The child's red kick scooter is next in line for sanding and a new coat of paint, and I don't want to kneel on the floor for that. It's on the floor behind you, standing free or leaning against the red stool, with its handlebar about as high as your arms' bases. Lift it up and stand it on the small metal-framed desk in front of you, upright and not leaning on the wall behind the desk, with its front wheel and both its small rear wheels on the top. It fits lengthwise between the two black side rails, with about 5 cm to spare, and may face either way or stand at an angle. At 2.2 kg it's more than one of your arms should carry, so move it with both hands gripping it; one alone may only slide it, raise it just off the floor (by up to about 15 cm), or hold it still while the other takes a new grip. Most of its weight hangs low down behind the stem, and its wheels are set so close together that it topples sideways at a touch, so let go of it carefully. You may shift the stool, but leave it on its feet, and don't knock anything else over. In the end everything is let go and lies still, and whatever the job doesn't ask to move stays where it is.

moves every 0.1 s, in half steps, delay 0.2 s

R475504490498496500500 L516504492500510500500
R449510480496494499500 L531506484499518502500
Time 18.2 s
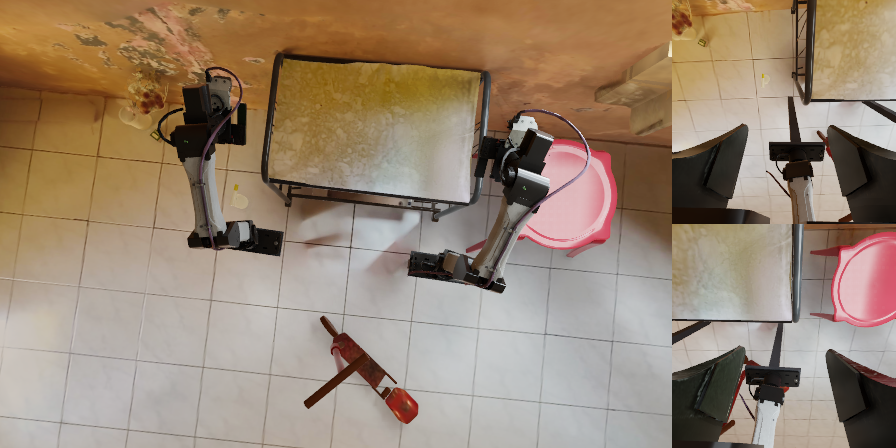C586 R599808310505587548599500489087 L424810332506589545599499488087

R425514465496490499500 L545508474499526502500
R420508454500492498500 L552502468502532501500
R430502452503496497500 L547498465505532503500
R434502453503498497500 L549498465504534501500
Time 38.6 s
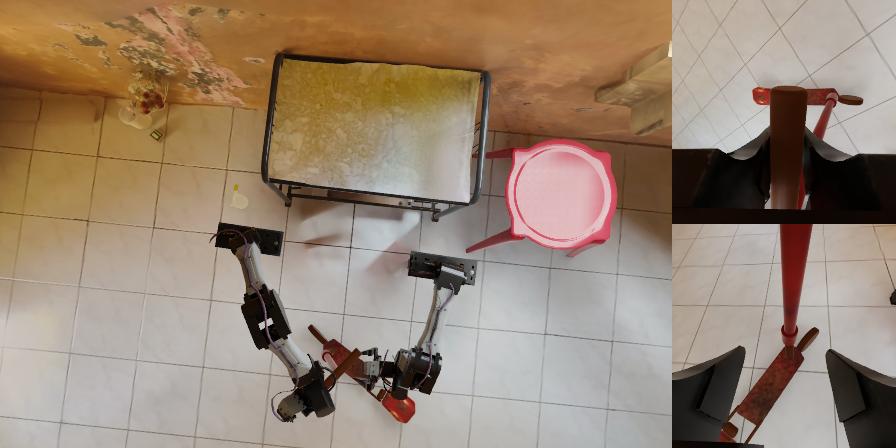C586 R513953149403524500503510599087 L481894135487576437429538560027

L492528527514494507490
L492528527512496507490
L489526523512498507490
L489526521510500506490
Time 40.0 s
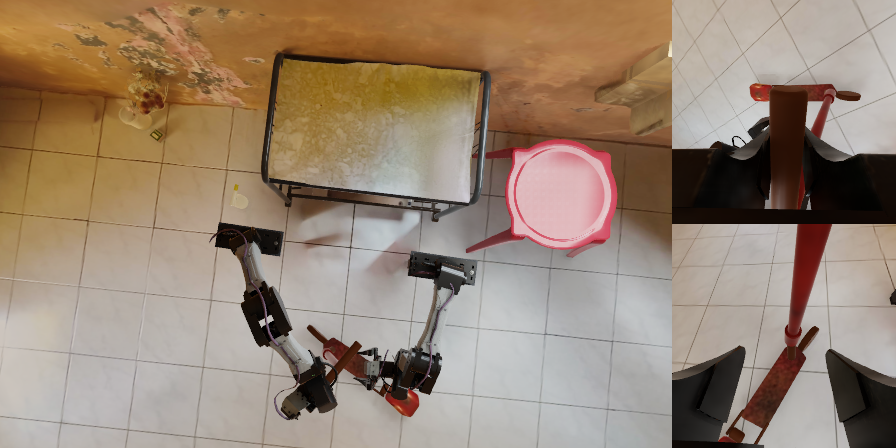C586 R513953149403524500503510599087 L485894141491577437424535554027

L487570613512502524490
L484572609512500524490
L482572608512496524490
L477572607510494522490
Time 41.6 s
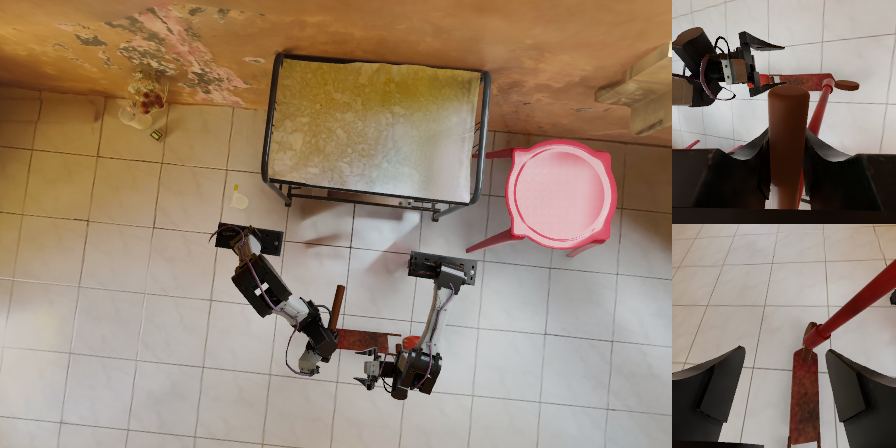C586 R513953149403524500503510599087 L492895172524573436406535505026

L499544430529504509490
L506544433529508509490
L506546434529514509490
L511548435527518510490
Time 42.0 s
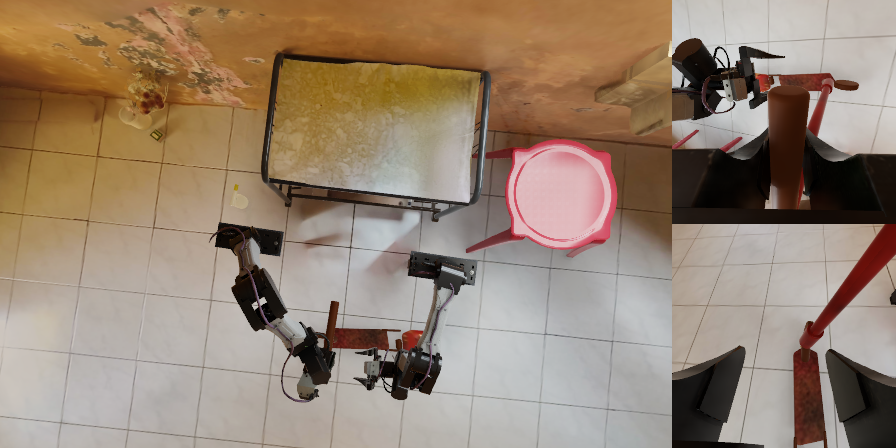C586 R513953149403524500503510599087 L491895158525579444406533506026

L507546438525520510490
L505542447523520509490
L504538460518518506490
L506532467516518504490
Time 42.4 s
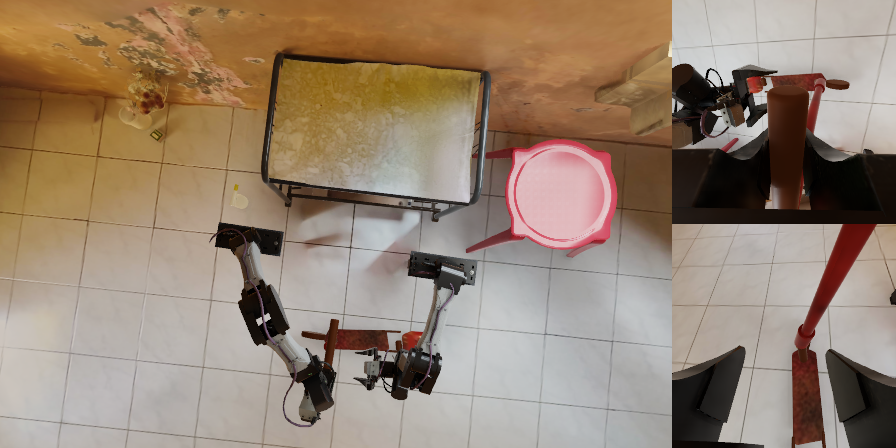C586 R513953149403524500503510599087 L491896146518584450404527510026

L507530469511516503490
L507526471509516502490
L508524473506516500490
L506522476504516501490
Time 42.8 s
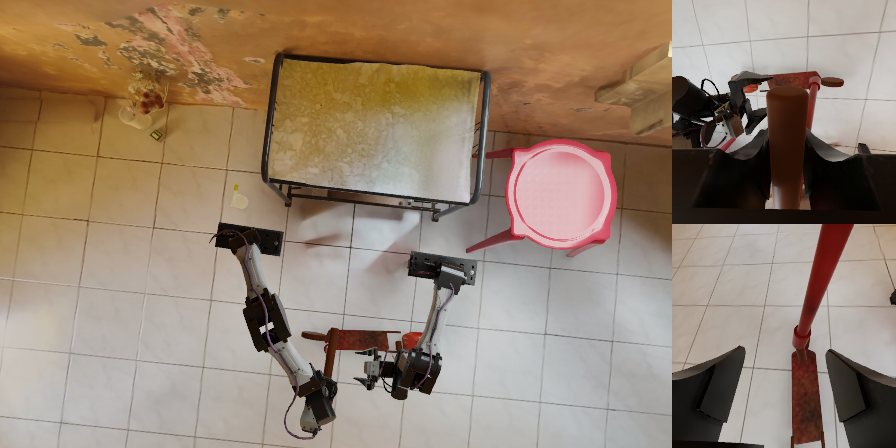C586 R513953149403524500503510599087 L491896141515588454403523512026

L508520473502516500490
L507518471500516500490
L506516467500516500490
L508516465498514500490
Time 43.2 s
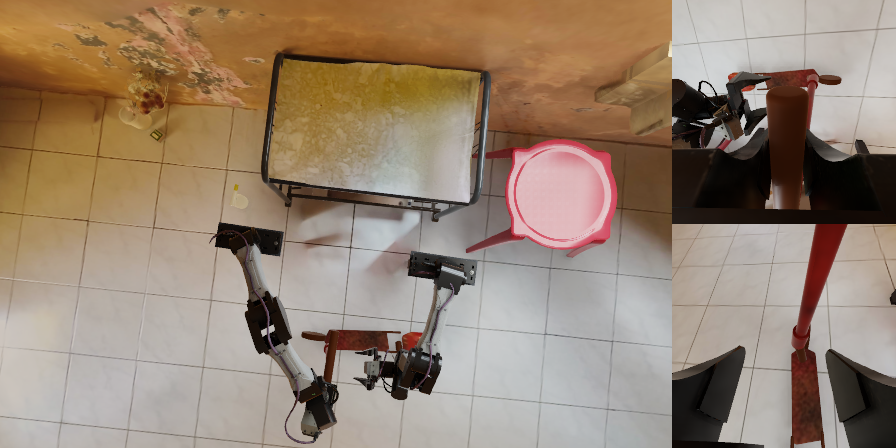C586 R513953149403524500503510599087 L491897139513589457403521513026

L509514469498514499490
L510514473495514497490
L510514475495516497490
L510514475495516497490
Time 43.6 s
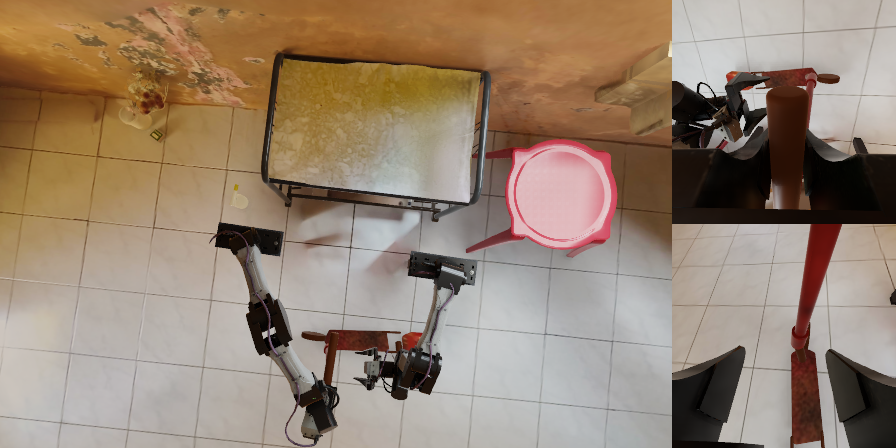C586 R513953149403524500503510599087 L491897138513590459403519513026

L510514475495516497490
L510514475495516497490
L509514479495514497490
L507514486495514497490
L508512490497514497490
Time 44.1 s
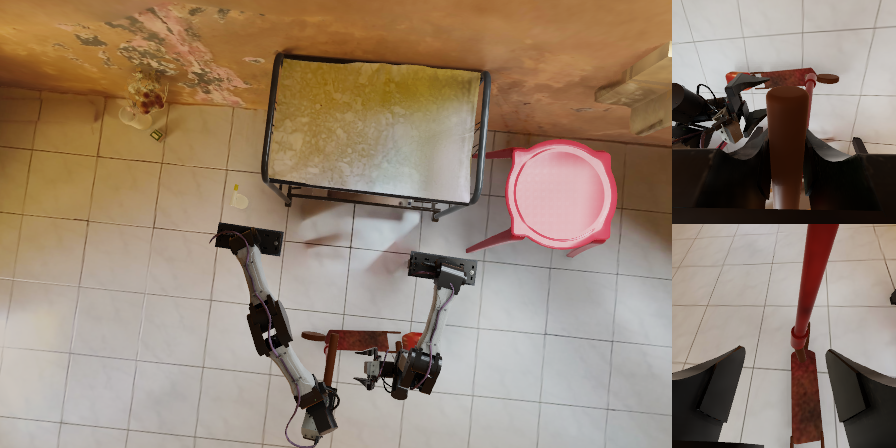C586 R513953149403524500503510599087 L491897137512590459403519513026

L506512492497512497490
L507512494499510496490
L506510500501508496490
L507510502501506496490
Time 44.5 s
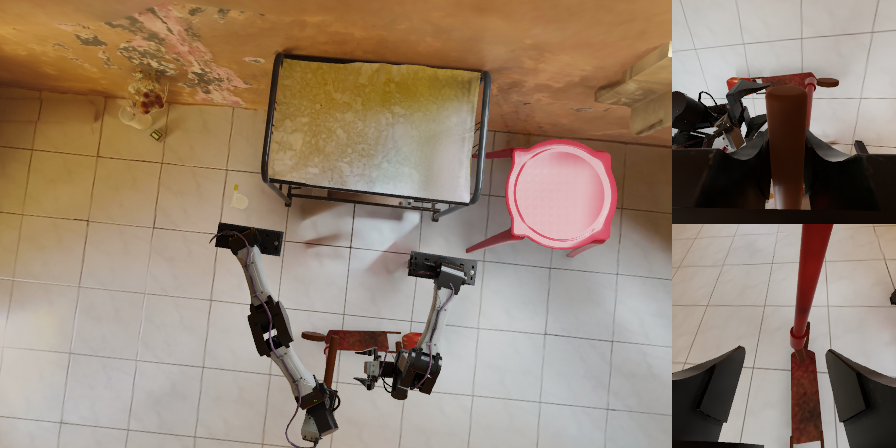C586 R513953149403524500503510599087 L491897135510589457403519515026

L507510502501506496490
R477500514503504505500 L507502504501506496490
R453502526504510509500 L507496504501506496490
R432502540506516515500 L505496505501506496490
R422502549508518516500 L505496505501506496490
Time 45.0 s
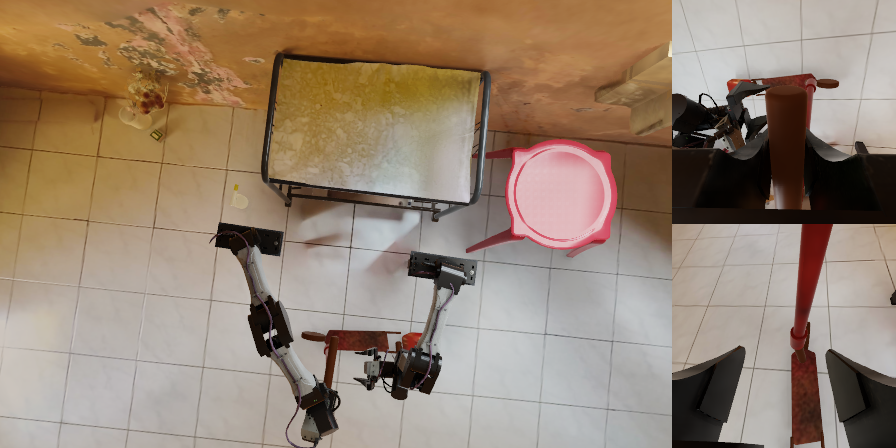C586 R513953149403523501503511599087 L491897135510589456403519515026

R417490540508516523500 L505496505501506496490
R420478526507512527500 L505496505501506496490
R418472517505508530500 L507496504501506496490
R423468515506506525500 L505496505501506496490
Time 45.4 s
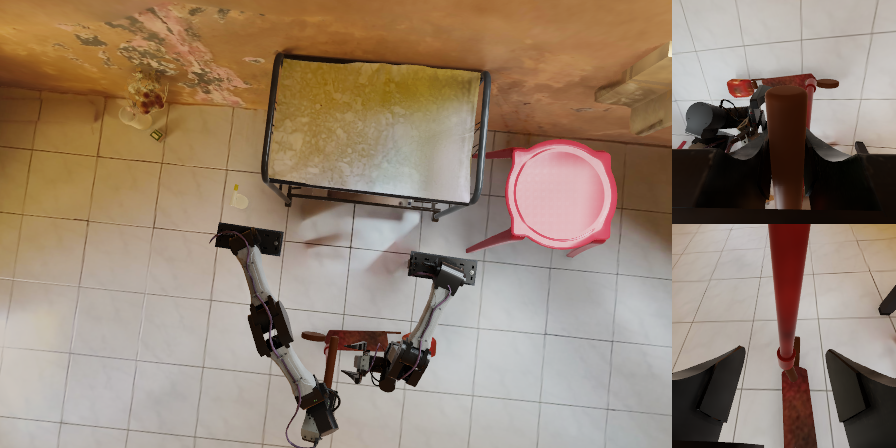C586 R501956155402516508509509599087 L491897135510589456403519515026

R443470512507504519500 L505498505501506496490
R452472506505500513500 L505496505501506496490
R458478496504496509500 L505498505501506496490
R460486498501496506500 L505498503501506496490
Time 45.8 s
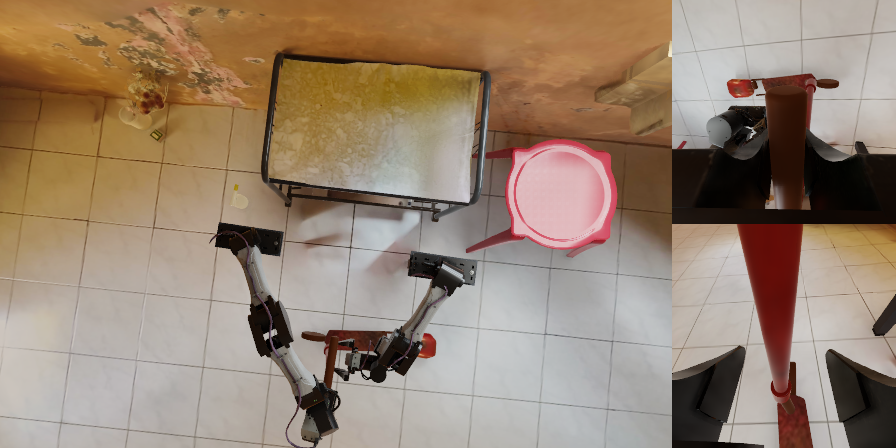C586 R490954158401504513513508599087 L491897135510589456403519516026

R463492499503496503500 L505498505503506495490
R471496499502494501500 L505496503501506496490
R476496496502494501500 L505496503501506496490
R482498494502494501500 L505496503501506496490
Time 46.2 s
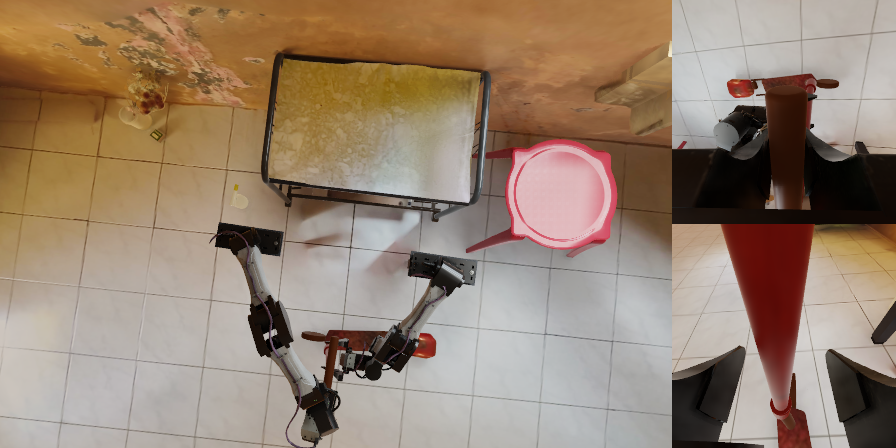C586 R484952158401501514514508599087 L491897135510589456403519516026

R482498494502494501500 L505496505501506496490
R483500496 L505498505503506495490
R487502497502494500460 L505498505501506496490
R489502497502496500460 L505496503501506496490
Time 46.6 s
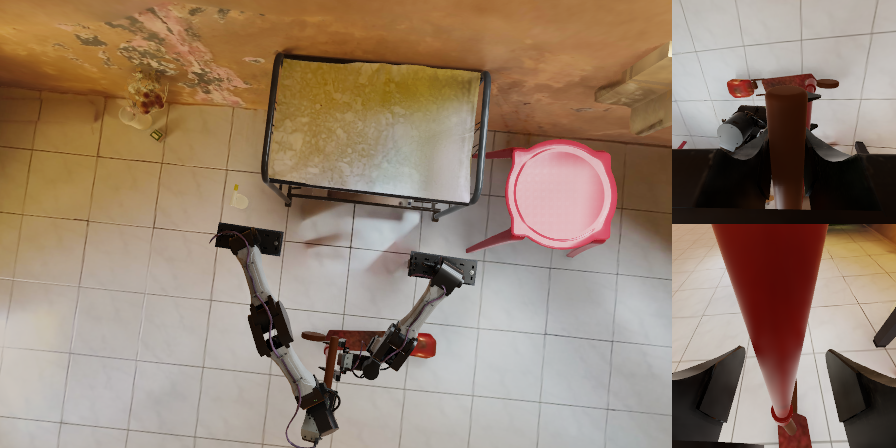C586 R482951158401500514514508599087 L491897135510589456403519516026

R493502496502496500460 L505498505503506495490
R495502495502496500460 L505498505503506495490
R495502495502496500460 L505496505501506496490
R496504501502498500475 L505496503501504496490
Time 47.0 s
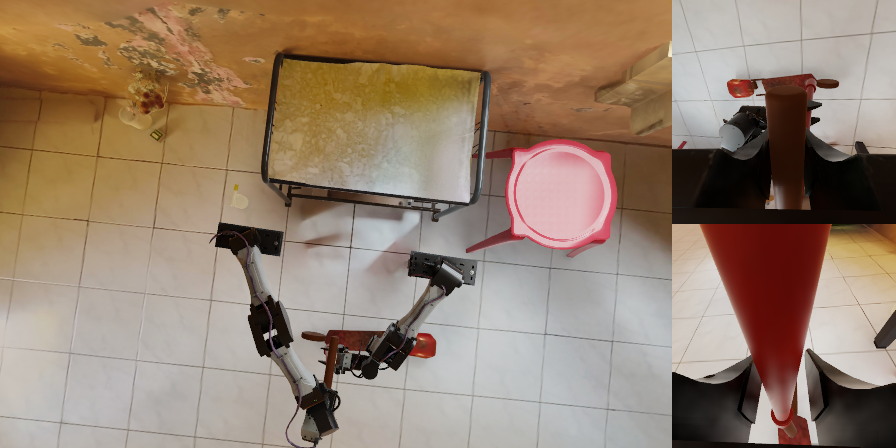C586 R481951158401500513513508599033 L491897135510589456403519516026

R496504501500498500475 L505496503501504496490
R496504501500498500475 L507496502501504496490
R496498501 L507496502
R496494501 L505496503501504496490
R496494501 L505496503501504496490
R496494501 L507496502
R496494501 L507496502501504496490
R496494501 L505496503501504496490
R496494501 L507496502501504496490
R496494501 L505496503501504496490
R496494501 L505496503501504496490
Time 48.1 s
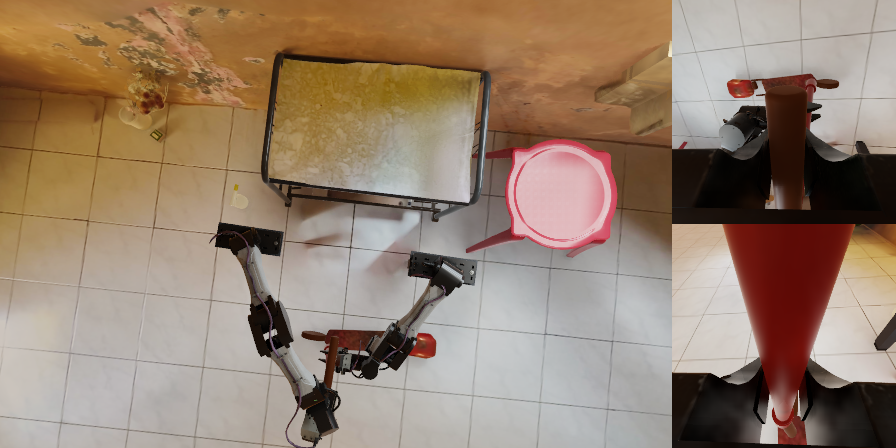C586 R481951158401500512512507599025 L491898135510589456403519516026

R497494503 L505496503501504496490
R497494503 L507496502
R497494503 L505496503501504496490
R498494500 L507496502
